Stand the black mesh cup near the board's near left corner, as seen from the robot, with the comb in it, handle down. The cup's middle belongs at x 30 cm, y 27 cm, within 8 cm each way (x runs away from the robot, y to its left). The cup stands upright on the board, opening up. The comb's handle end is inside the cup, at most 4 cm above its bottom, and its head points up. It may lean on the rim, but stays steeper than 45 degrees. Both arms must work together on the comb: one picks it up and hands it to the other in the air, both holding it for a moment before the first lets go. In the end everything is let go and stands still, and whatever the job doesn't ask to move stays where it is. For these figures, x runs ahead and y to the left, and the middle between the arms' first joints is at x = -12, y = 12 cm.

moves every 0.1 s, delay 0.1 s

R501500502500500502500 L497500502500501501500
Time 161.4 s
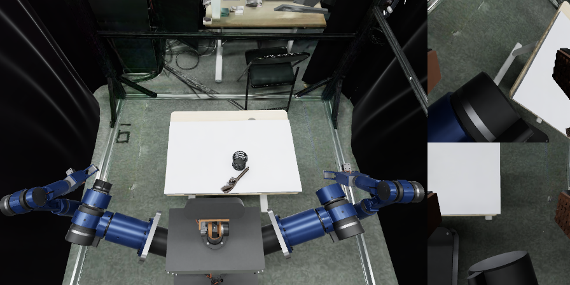C561 R620759356497584553600503501075 L360758353501583556577464553076

R503499505501499503500 L494499504500502503500
R505498510502498507500 L492498507500504504500
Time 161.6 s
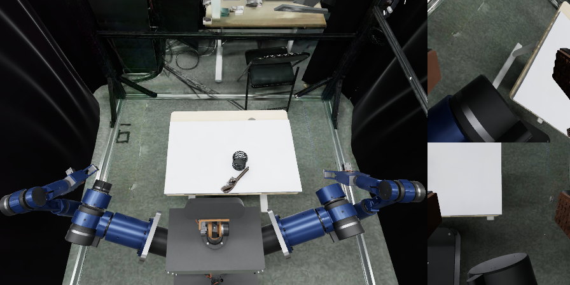C561 R620759356495584554600505501075 L360758354501583556578464552076

R507497516502497512500 L491498510500506504500
R510501522503497516500 L501497512499509503500
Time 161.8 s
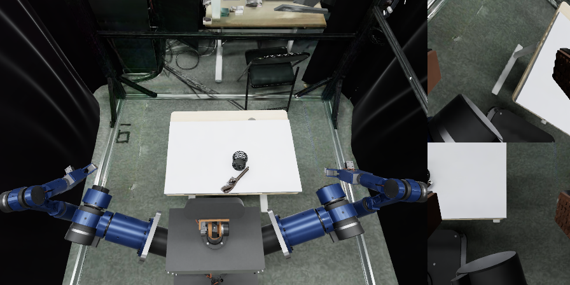C561 R621759359488583555599513503075 L358757356501582557581466548076

R513504526503496520500 L510495513498510502500
R512509528502496521500 L527501512495511504500
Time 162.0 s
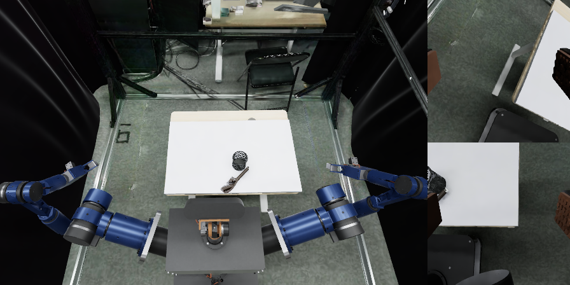C561 R624759365475579556596526506075 L359755360504582557584466542076

R510512530502496521500 L544504514494512506500
R503513531502495521500 L551517511492515512500
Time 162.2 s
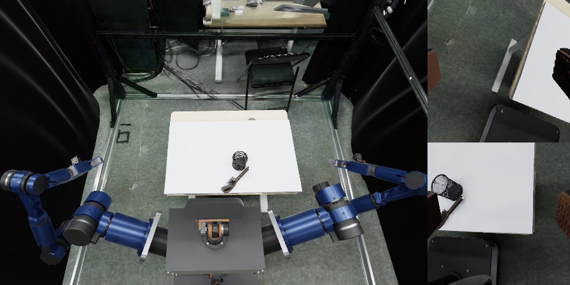C561 R627762371461573556591541509075 L367754364507583555588469536076

R499515531500494520500 L555525513494518517500
R494513532500494518500 L557527514495519512500
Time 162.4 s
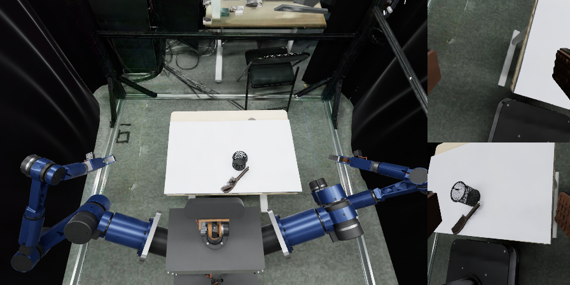C561 R627765378448566554582555512075 L378758367505586551594479527076

R491512531500494517500 L558525515495519507500
R488511531500493515500 L559524516495516503500
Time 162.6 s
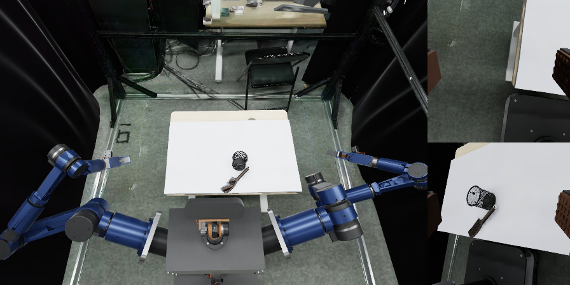C561 R625769384437558551573566515075 L391763371505588547598487514076

R485510531499493514500 L560524516495516500500
R483508530499494513500 L559524516495515500500
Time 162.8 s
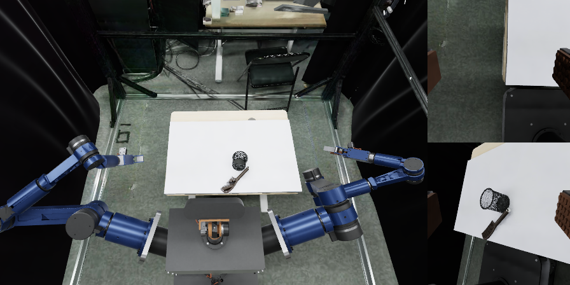C561 R622772391428551547564574518075 L404768375510589544599488503076

R483507530499494511500 L559526516496513500500
R482507530499494510500 L560527516498513501500
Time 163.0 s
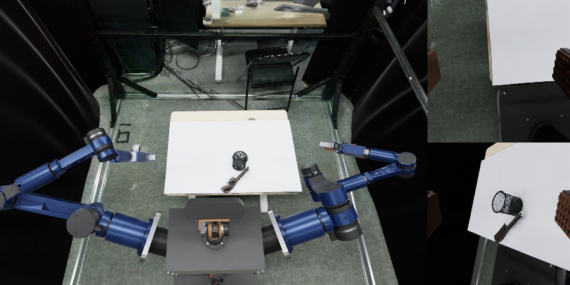C561 R618774398421544543556580520075 L417772380515591540599487493076

R481506530499494510500 L558528515498513502500
R481507528499494509500 L558528516500513502500
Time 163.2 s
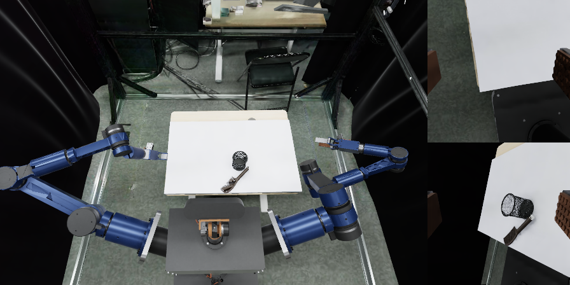C561 R614776404416538539548585521075 L429778384517591537598488484076

R481507528499495507500 L559528516501512503500
R480507527498496506500 L560528515501511502500
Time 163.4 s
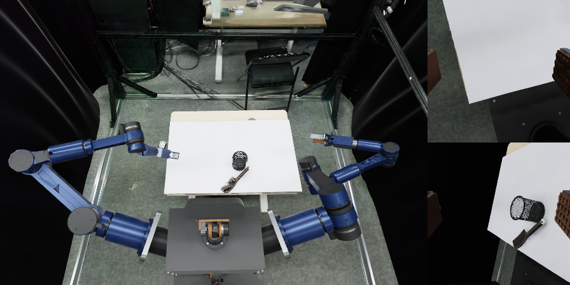C561 R609778410412533534542588521075 L441783389519591536596490476076

R479508527498496506500 L560527514502511501500
R479509526499496506500 L559527513502509500500
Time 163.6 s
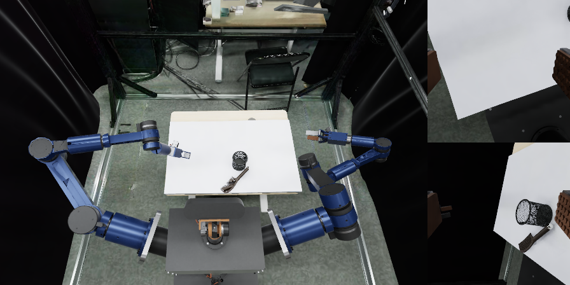C561 R604780416410530531537591520075 L454789393521591536594491468076

R479509525499497505500 L560527514502508500500
R478509524498497504500 L560528514503508500500
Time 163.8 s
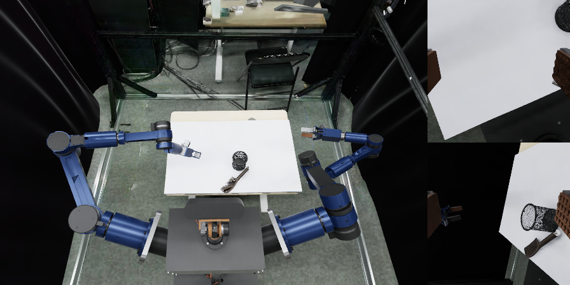C561 R599783422408526528532593520075 L467794397523590537592492462076

R476509523499497504500 L561528514503508500500
R476509523499498503500 L560527513504507500500
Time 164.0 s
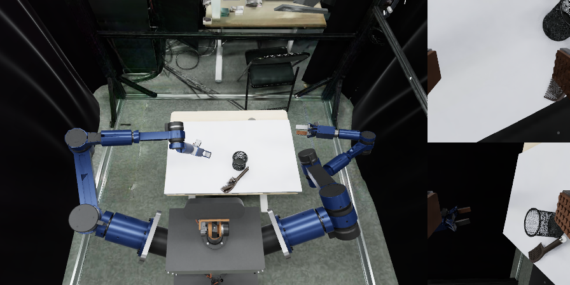C561 R594785427406523526529594519075 L479800401525589538590493457076

R476510522499498502500 L559527513505506499500
R475510521499498502500 L560528512506507499500
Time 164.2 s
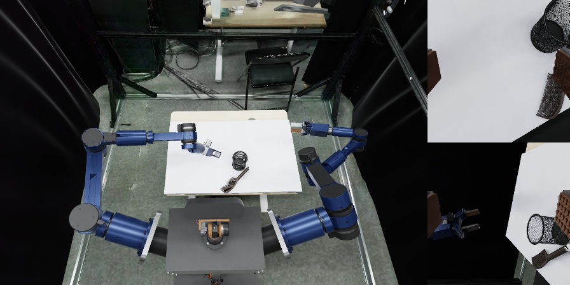C561 R588788432405522524526595518075 L492805406527588540588495453076

R474510520498499503500 L560528512507507500500
R479507516 L550523509506505500500
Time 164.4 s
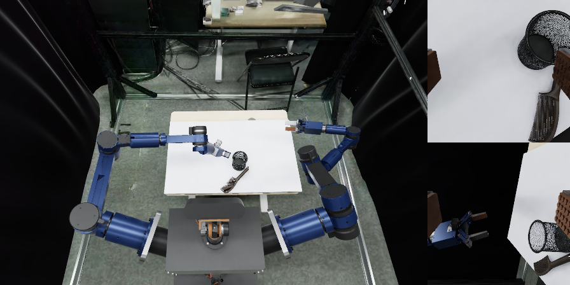C561 R582790436405520523524596517075 L505811410529585544586497448076

R484506511 L540518505504503499500
R489503508500499500500 L526512503503503499500
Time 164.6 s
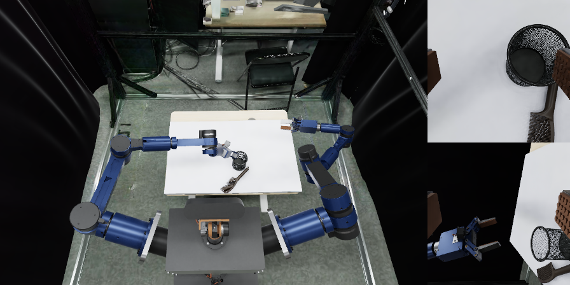C561 R578792439405519523523596516075 L515815412530583546584500446076

R494501505 L516508501
R499500503 L508504500
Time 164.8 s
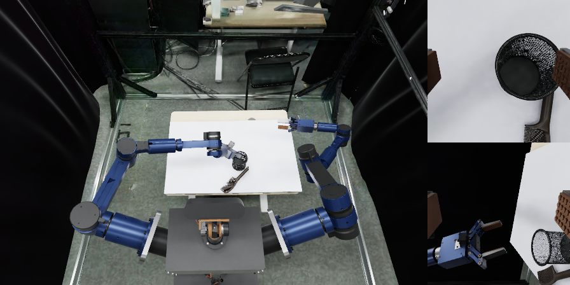C561 R575793440404519521523596515075 L519817413531582547583500445076

L503502499
R502499500
